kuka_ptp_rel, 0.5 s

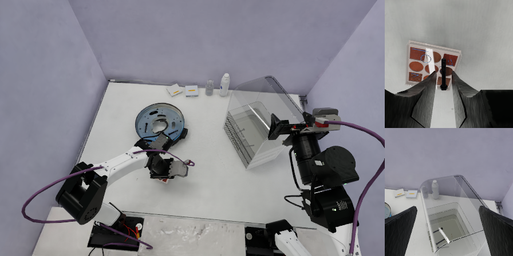R joints 19 47 70 -17 10 -3, 279 -246 451, 99 12 10, 12 -99 5, 86. L joints -32 88 51 -44 17 59, 211 154 31, -4 -32 -95, -100 3 3, 21. Camera -83 4 943, 52 4 -86, 8 -100 1

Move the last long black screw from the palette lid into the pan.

L: PTP_REL {A1 -0.28, A2 -1.45, A3 0.35, A4 -0.12, A5 -0.16, A6 -0.28}
L: GRIP(0.0)
